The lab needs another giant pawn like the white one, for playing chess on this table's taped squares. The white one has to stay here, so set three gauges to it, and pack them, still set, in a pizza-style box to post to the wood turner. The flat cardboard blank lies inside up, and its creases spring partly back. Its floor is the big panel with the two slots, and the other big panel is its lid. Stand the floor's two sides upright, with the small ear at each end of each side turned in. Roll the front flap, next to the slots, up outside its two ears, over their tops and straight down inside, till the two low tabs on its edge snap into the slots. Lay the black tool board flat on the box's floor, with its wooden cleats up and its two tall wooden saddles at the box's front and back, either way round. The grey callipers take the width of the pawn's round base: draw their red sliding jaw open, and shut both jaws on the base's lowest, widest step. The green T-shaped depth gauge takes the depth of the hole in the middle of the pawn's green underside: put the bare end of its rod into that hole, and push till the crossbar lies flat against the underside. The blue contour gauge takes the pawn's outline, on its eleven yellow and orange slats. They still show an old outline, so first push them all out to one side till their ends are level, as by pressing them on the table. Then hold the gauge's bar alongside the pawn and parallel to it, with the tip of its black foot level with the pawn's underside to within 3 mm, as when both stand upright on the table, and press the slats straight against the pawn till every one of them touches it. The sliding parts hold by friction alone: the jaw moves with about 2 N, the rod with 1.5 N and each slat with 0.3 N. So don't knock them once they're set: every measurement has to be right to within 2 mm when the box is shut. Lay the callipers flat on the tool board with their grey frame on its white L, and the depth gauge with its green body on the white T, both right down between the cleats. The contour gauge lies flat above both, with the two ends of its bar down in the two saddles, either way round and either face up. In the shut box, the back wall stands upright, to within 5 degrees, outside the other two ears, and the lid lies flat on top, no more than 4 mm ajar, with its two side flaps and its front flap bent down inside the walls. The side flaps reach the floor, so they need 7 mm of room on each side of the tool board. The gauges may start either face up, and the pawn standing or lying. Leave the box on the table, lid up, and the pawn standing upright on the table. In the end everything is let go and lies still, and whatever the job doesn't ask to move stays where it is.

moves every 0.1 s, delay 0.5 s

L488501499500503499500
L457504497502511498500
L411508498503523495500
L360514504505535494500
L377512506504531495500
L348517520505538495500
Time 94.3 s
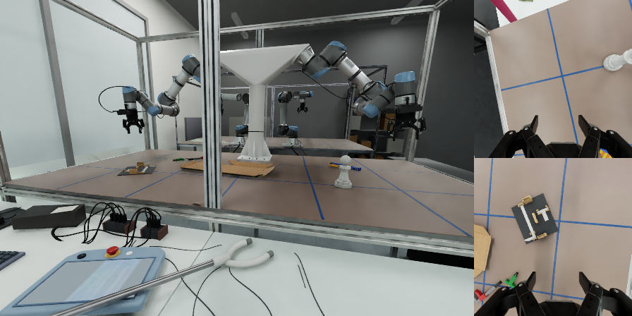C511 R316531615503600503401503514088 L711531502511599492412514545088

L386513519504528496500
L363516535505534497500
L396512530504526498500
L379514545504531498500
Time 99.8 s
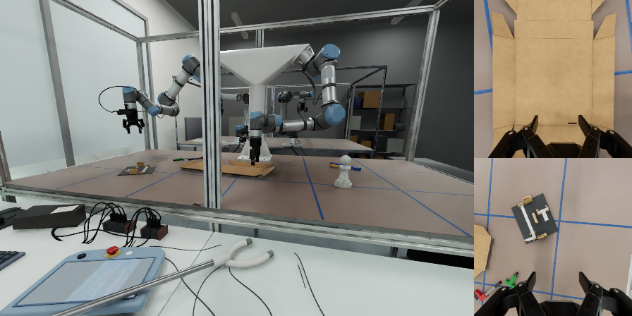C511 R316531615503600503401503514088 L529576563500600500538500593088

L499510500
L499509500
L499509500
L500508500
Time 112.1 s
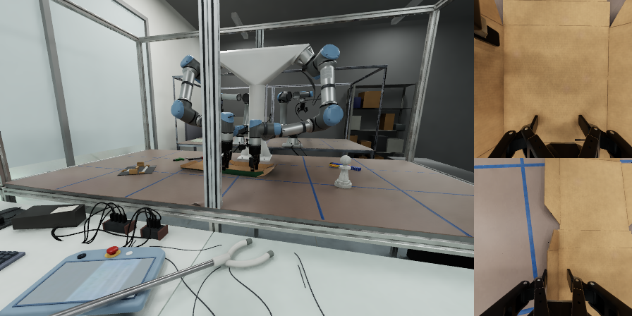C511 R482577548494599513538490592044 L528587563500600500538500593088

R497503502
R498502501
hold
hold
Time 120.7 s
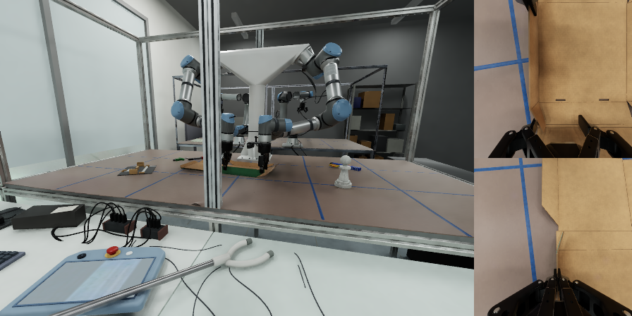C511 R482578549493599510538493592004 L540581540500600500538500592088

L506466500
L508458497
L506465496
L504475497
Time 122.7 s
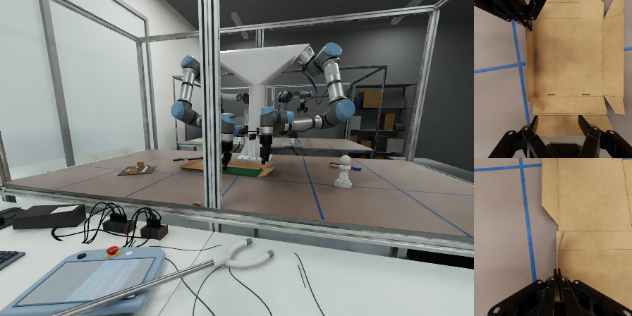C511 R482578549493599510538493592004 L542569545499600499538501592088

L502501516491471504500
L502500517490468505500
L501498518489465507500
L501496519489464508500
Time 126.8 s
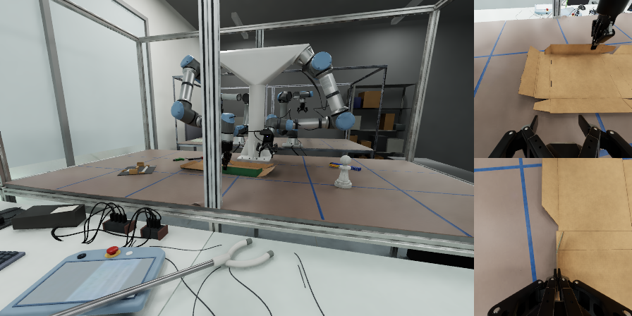C511 R482578549493599510538493592004 L549571596481587454408500538088

L500506500
L500512501
L501518501
L501521502
L501523502
L501524502
L501524502
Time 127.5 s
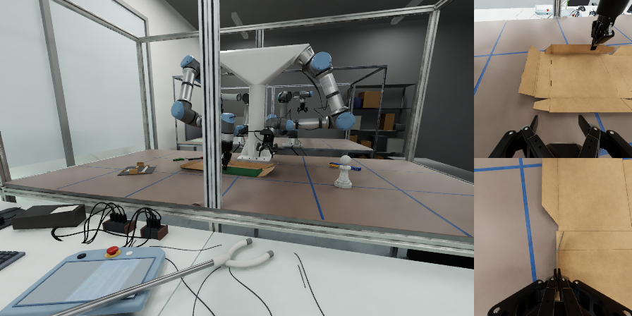C511 R482578549493599510538493592004 L549571596481587454407500538088

L500524502
L500521501
L499519500
L499517500
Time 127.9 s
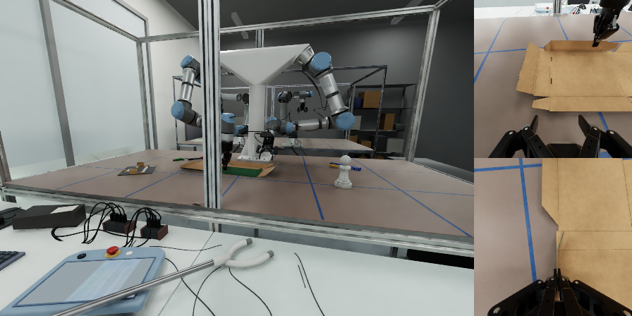C511 R482578549493599510538493592004 L550576597481587454408500538088

L499515499
L499511497
L498507495
L497504494
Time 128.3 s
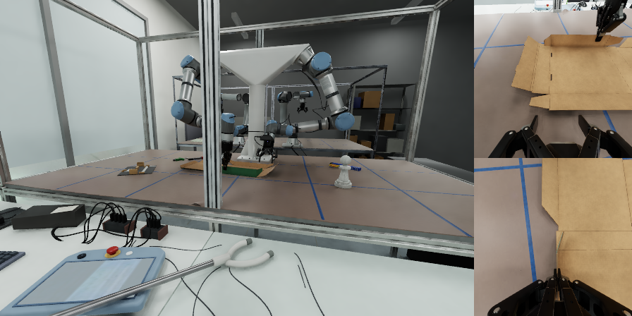C511 R482578549493599510538493592004 L550581597481587454408500538088

L497501492
L497499491
L496497491
L496496490
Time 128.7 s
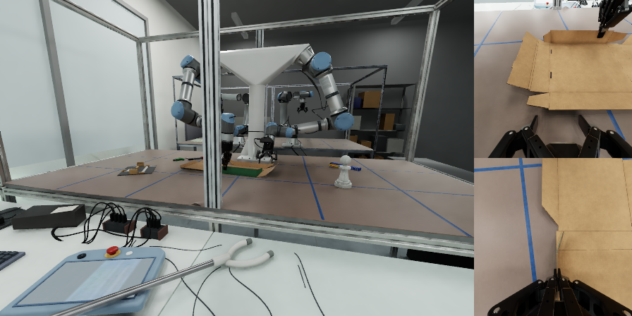C511 R482578549493599510538493592004 L550585597481587454408500538088

L496495490
L496494490
L497494490
L496493491
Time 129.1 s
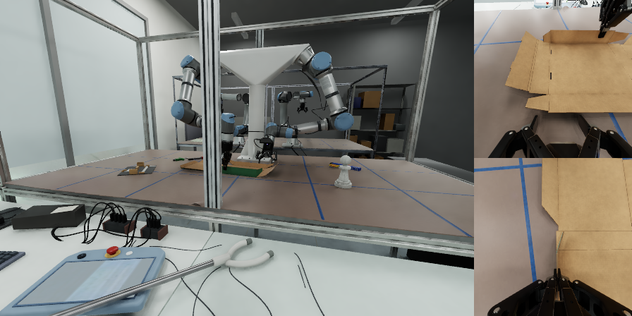C511 R482578549493599510538493592004 L549585595481587454408500538088

L496492491
L495491491502502498500
L495491492504504497500
L494490492507506496500
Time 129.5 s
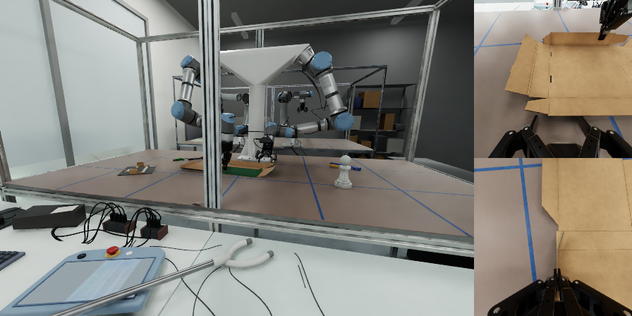C511 R482578549493599510538493592004 L548584593481587454408500538088

L494490492508507496500
L493491492508509496500
L492493491507511496500
L492494491506512497500
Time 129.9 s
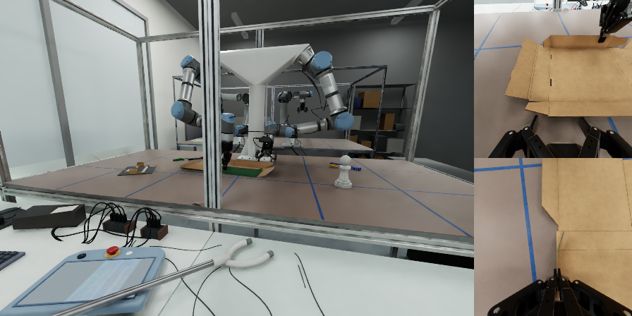C511 R482578549493599510538493592004 L547583591481587454408500538088

L491495491505513497500
L491496491504514497500
L491497491504514497500
L491497491504514497500
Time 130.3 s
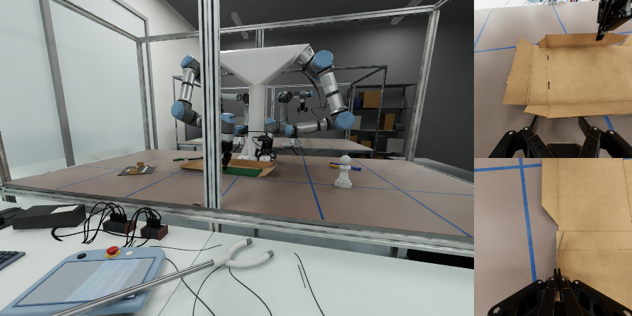C511 R482578549493599510538493592004 L546581590481590461410501544088

L491497491504515497500
L499486491503511498500
L508475492502508499500
L518469492500509501500
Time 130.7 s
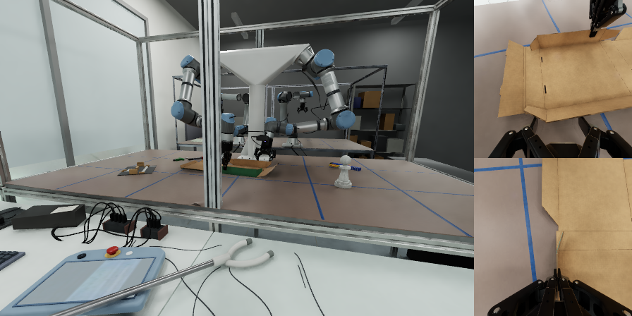C511 R482578549493599510538493592004 L544579588480592467415501553088

L527467491499511503500
L529475491498514505500
L528482491497517507500
L524489492496517507500
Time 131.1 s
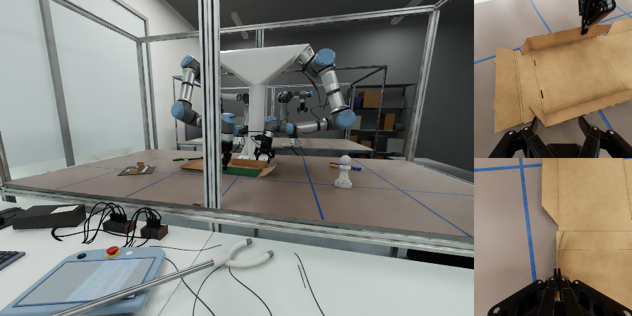C511 R482578549493599510538493592004 L543578586479594473422500562088

L522493492496518508500
L522495493496518508500
L520496493496517507500
L521497493496518507500
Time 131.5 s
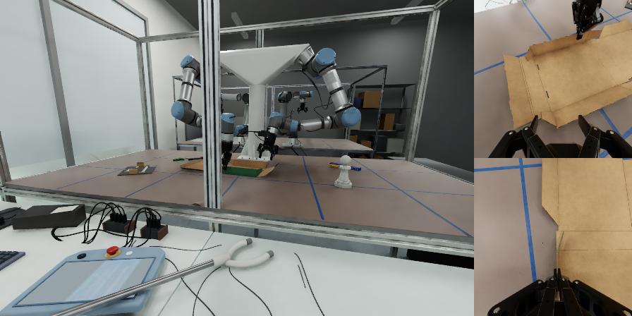C511 R482578549493599510538493592004 L548571584474593474428499569088

L522498493496518507500
L521499493496518507500
L521499493496518508500
L522499492496519508500
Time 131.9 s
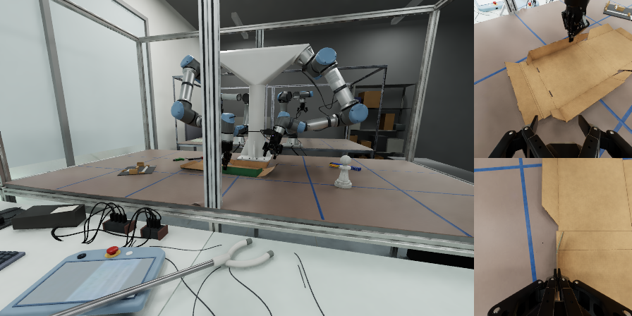C511 R482578549493599510538493592004 L553569583465590476439497579088

L521499493496518507500
L522499493496518507500
L522498493496518507500
L521498493496517507500
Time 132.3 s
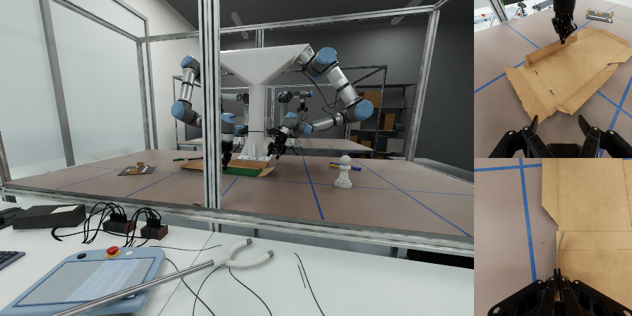C511 R482578549493599510538493592004 L558568581456587479452497587088

L522498493496518508500
L522499493496519508500
L521499493496518507500
L515505494497513506500
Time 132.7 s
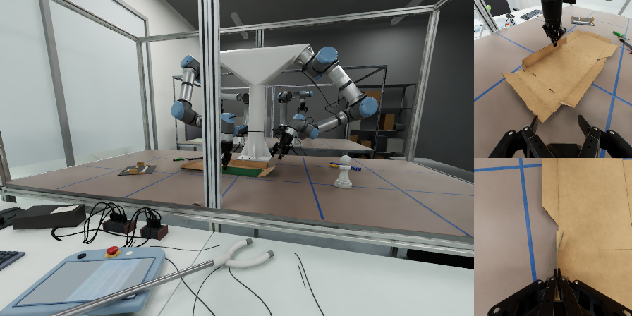C511 R482578549493599510538493592004 L563568580447583484466497594088

L510511496498509505500
L504517497498505505500
L501521497499502505500
L498521498499501504500
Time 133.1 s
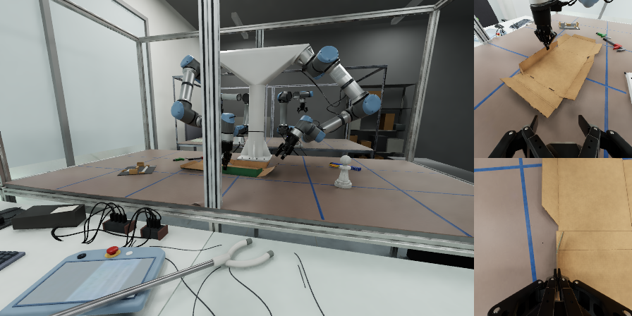C511 R482578549493599510538493592004 L568567579440579489480498598088

L497522499500500504500
L497522499500500504500
L497521499500500504500
L497520499500500504500
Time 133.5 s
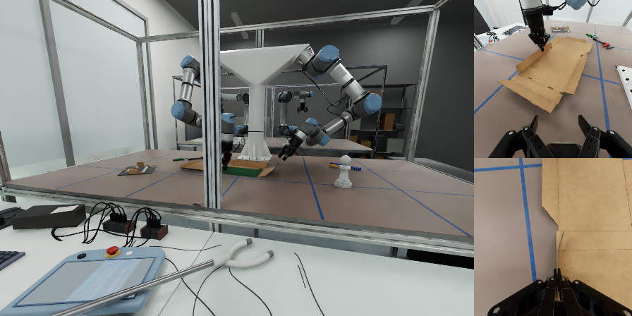C511 R482578549493599510538493592004 L571570578436576493489500599088

L497519499500500503500
L497517499
L497514500500500502500
L495510501
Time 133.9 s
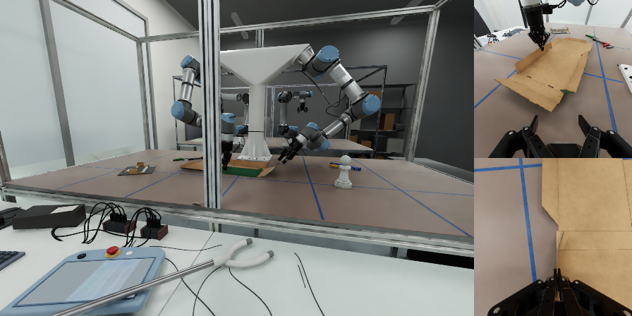C511 R482578549493599510538493592004 L570575577433574493490500599088

L493507502
L492505503
L492503503
L492502504
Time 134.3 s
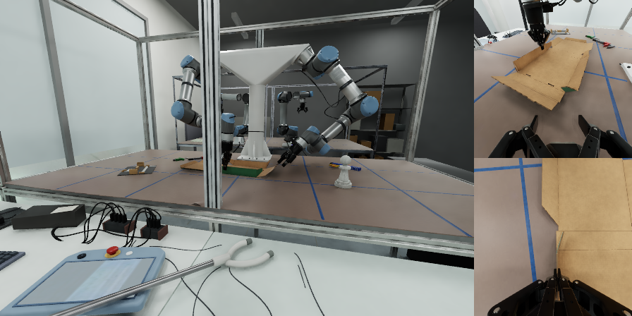C511 R482578549493599510538493592004 L570579577431572493490500599088

L492502503
L493502503
L493502503
L494502503
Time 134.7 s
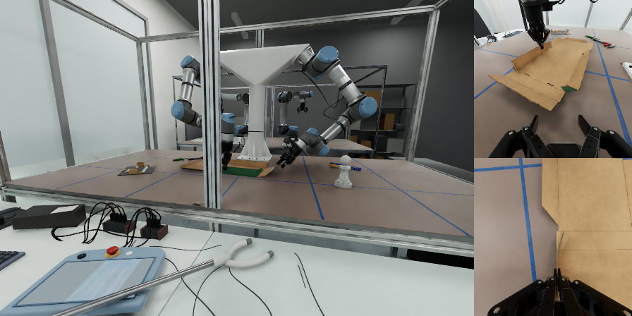C511 R482578549493599510538493592004 L568581577430571493490500599088

L495502502
L496502502
L496501502
L496501502
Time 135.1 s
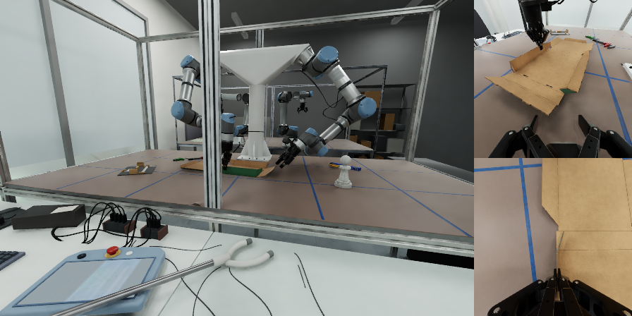C511 R482578549493599510538493592004 L566581578430571493490500599088

L496501502
L496501502
L495501502
L495501502
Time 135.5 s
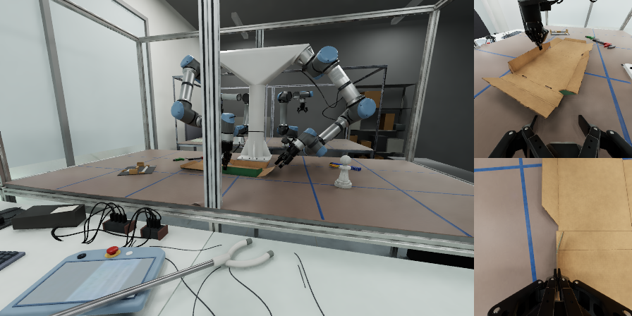C511 R482578549493599510538493592004 L565581579430571493490500599088

L495501502
L496501502
L496501501
L497501501
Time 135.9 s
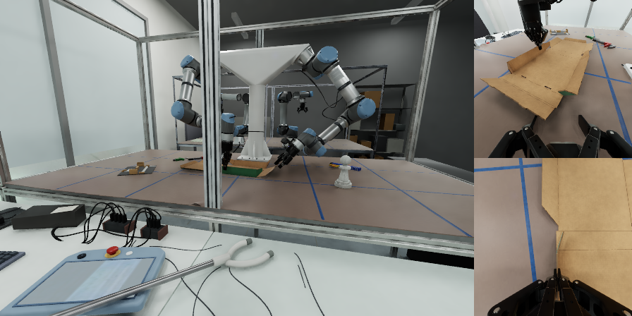C511 R482578549493599510538493592004 L564582579430571493490500599088

L497501501
L498501501
hold
hold
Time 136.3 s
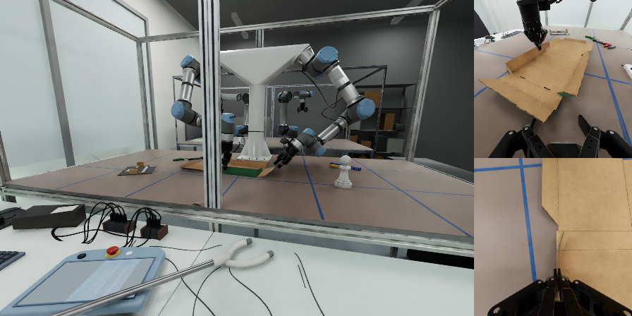C511 R482578549493599510538493592004 L563582579430571493490500599088

hold
hold
L497498501
L494496502
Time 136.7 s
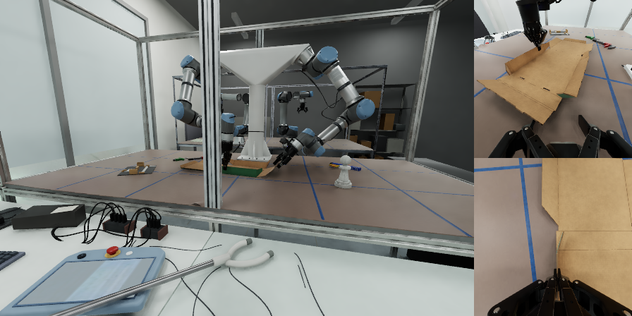C511 R482578549493599510538493592004 L563582580430571493490500599088

L491494504
L489492505
L486493506499500500500
L484494506498500500500
L483496507497500500500
L482497507496500500500
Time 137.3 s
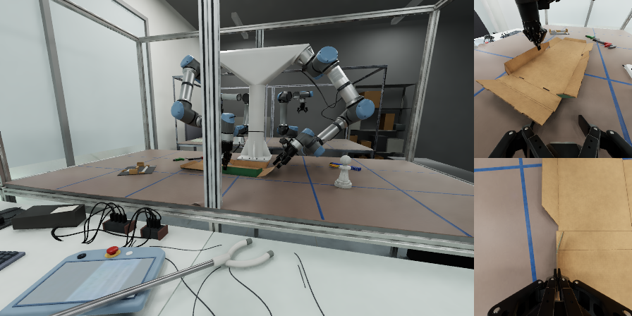C511 R482578549493599510538493592004 L562582580430571493490500599088

L483498507496500500500
L483499507496501500500
L483500506496501500500
L484501506496501500500
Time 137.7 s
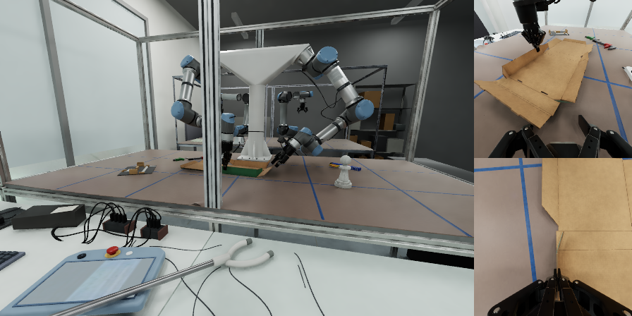C511 R482578549493599510538493592004 L559580581430571492489500599088

L485501506495500499500
L487501505494500497500
L488501504493500495500
L489500504492500494500
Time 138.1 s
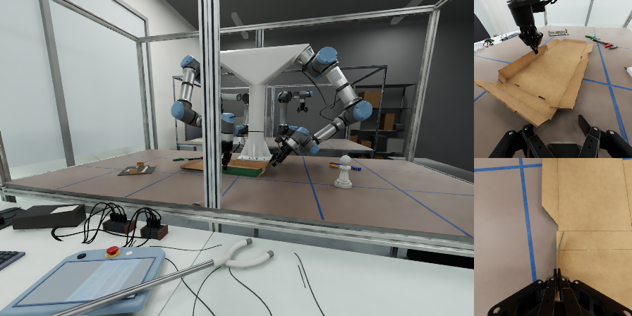C511 R482578549493599510538493592004 L555580583431571490490503599088

L490499503493499493500
L491499503493499492500
L491498502494499492500
L492498502495499491500
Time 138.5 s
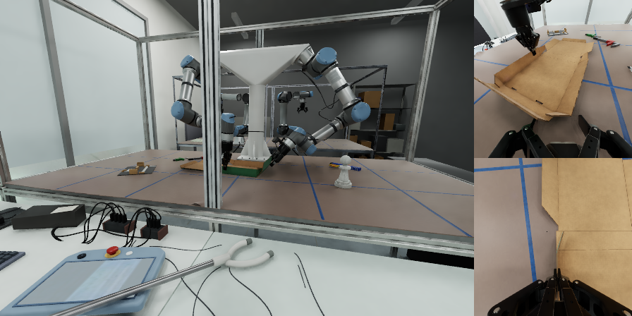C511 R482578549493599510538493592004 L551581584431572488490508599088

L492498502495499491500
L492498501495498491500
L493498498496499493500
L493498494498499495500
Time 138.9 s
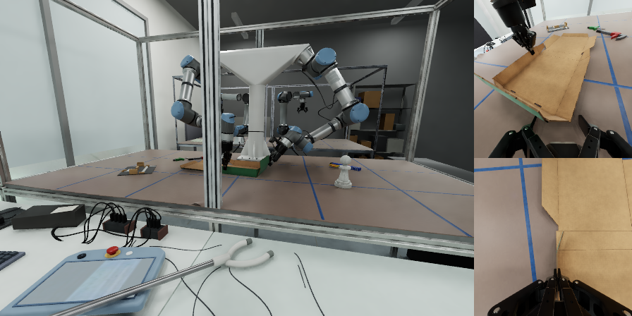C511 R482578549493599510538493592004 L549581584436575483490514598088

L493498491
L494498488
L494497487502500500500
L495497487504500500500
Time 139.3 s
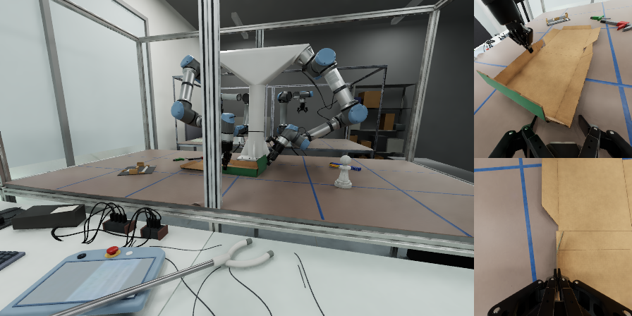C511 R482578549493599510538493592004 L547581585442579479490519598088

L495496488505500501500
L495495488506500501500
L495495488506499499500
L495495488506499496500
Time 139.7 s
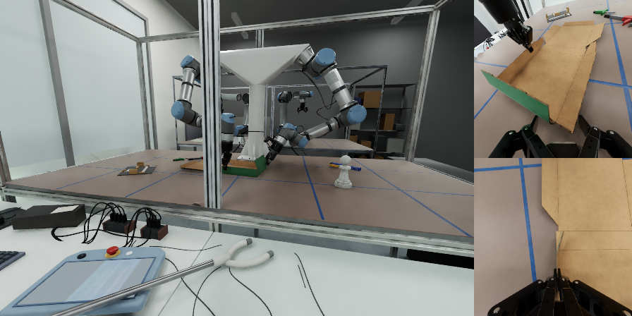C511 R482578549493599510538493592004 L546581583445580478490520597088

L496495489506499493500
L496496489506499492500
L497495490504499491500
L497496490503499491500
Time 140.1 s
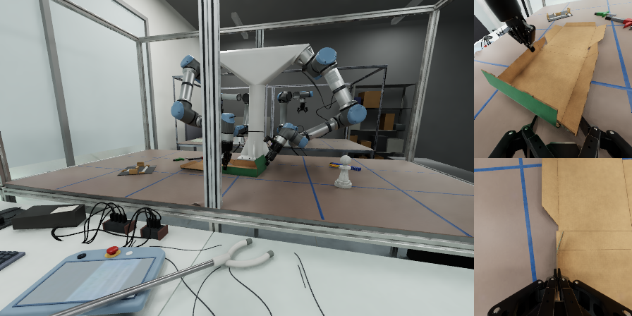C511 R482578549493599510538493592004 L545581581445581481490517598088

L497496491502499491500
L498497491501499490500
L498496493499499491500
L499495494497500491500
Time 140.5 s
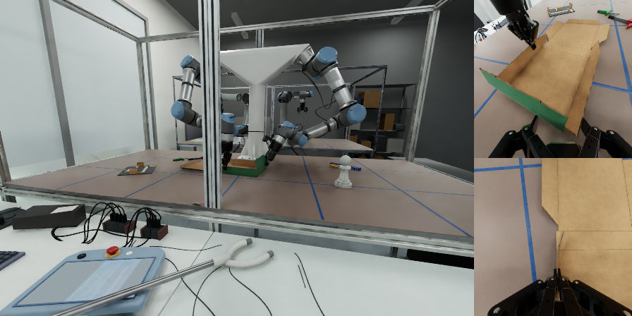C511 R482578549493599510538493592004 L544580578449585485490512599088

L499494495495501492500
L500494496493501493500
L500494497492502493500
L500494498492502493500
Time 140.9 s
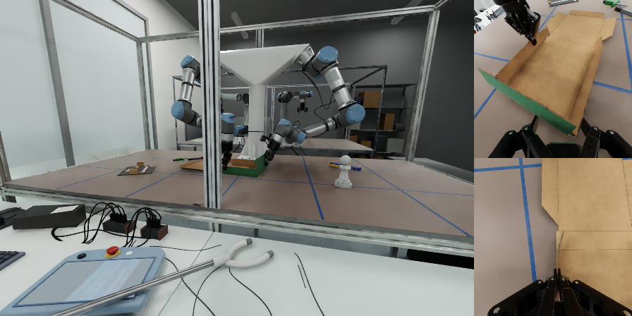C511 R482578549493599510538493592004 L543580577456589486490510599088

L499494499493502492500
L499494499493503492500
L499494499494503491500
L498494500494504491500
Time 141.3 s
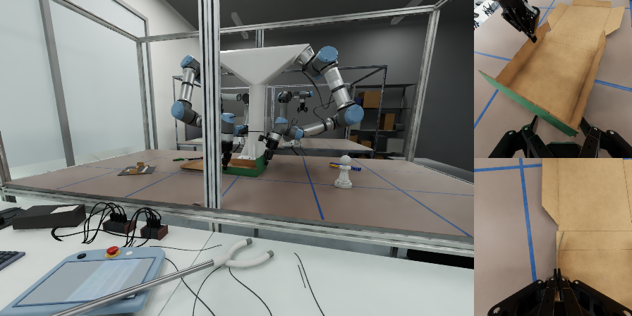C511 R482578549493599510538493592004 L543579575463591483491514599088

L498495500495504491500
L498494500495504491500
L497494500495504491500
L497494500495504491500
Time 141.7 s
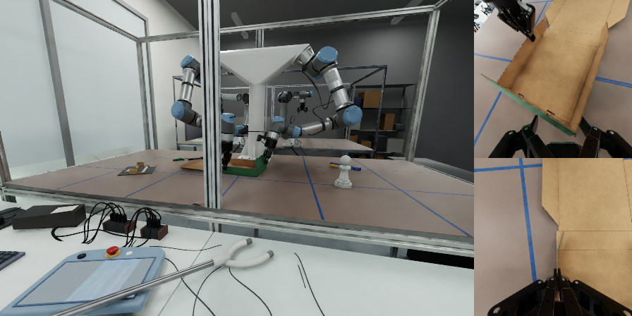C511 R482578549493599510538493592004 L544578575469593478494521598088

L496495501495505491500
L495496501496505492500
L495497501497506493500
L494497501498506494500
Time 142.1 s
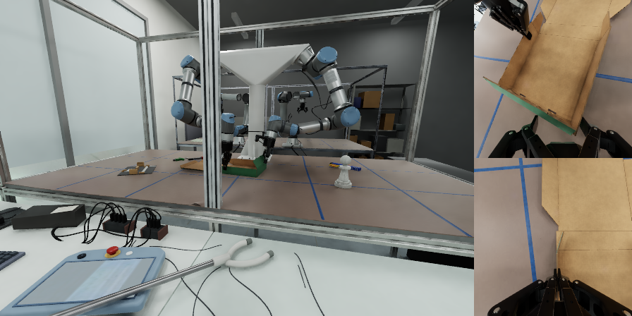C511 R482578549493599510538493592004 L544577575476594475499525597088

L494497501499506494500
L495498501499505495500
L496499501500505495500
L496499501500504495500
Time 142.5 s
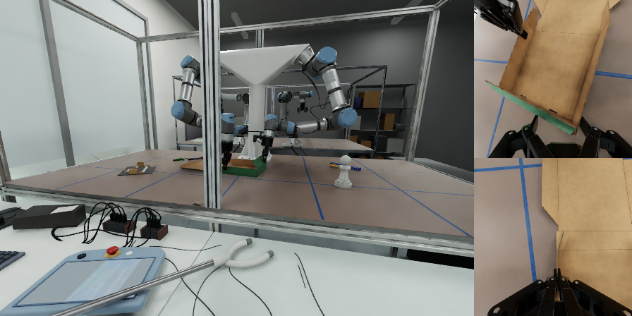C511 R482578549493599510538493592004 L543577575482594472505529596088

L496499501500505495500
L496499501499505495500
L496499500499505495500
L496499500499505495500
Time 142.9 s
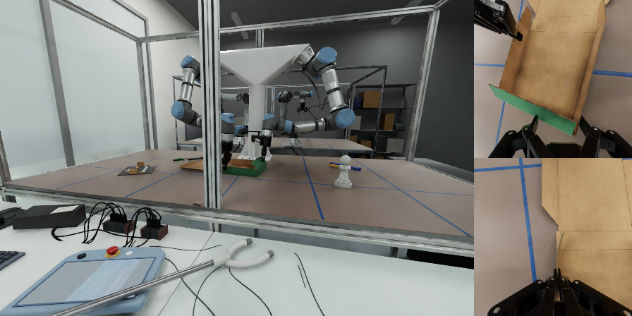C511 R482578549493599510538493592004 L542576575486595472511530595088

L496499500499505495500
L496499501499505495500
L496499501499504496500
L497499501499503497500
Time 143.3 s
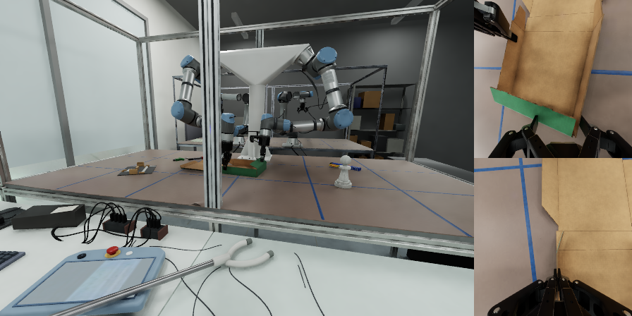C511 R482578549493599510538493592004 L541576575489595472516529594088

hold
hold
hold
hold
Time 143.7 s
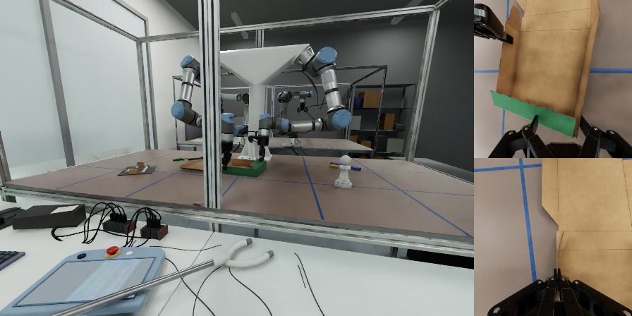C511 R482578549493599510538493592004 L540576575492596472521529593088

L499501500501502500500
L499501500502502499500
L499502500503503499500
L499501499504503499500
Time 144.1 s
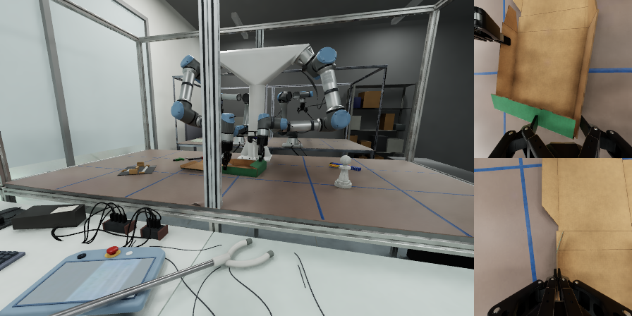C511 R482578549493599510538493592004 L540576576493596471523529593088

L499501499504504499500
L498501499504504499500
L498502499504504499500
L498502499504504499500
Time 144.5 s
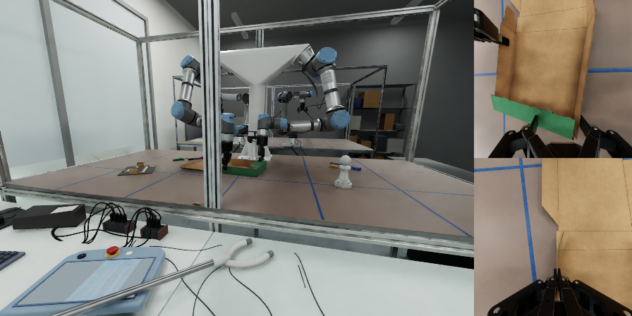C511 R482578549493599510538493592004 L539576576493596472524529593088

L498502498504504499500
L499502498504504499500
L499501498504504499500
L499501499504504499500
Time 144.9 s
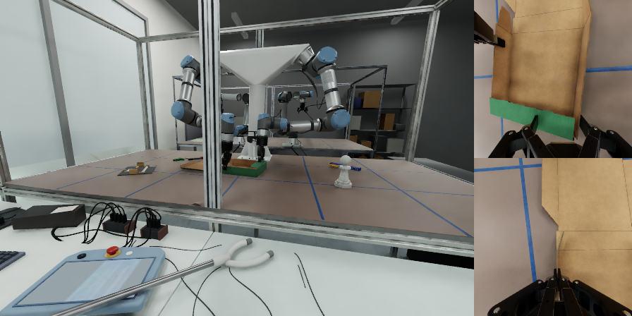C511 R482578549493599510538493592004 L539576576493597476528525593088

L499501499504503499500
L499502499505502499500
L499502499505502498500
L499502499505501498500
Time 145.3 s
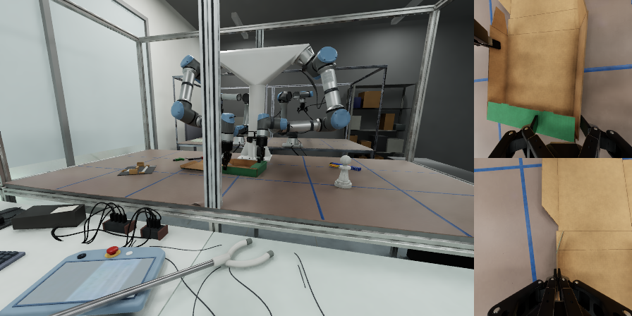C511 R482578549493599510538493592004 L539577576494598479531522592088

L500502499505501498500
L500502499505501498500
L501502499505501498500
L501503499505501498500
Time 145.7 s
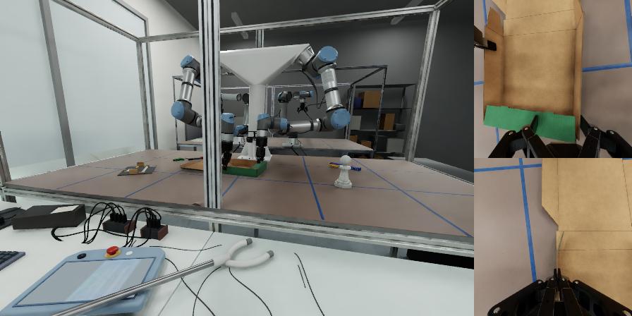C511 R482578549493599510538493592004 L538577576494598483534518592088

L501503498505501498500
L500503498505501497500
L500502498504501498500
L501501498503501498500
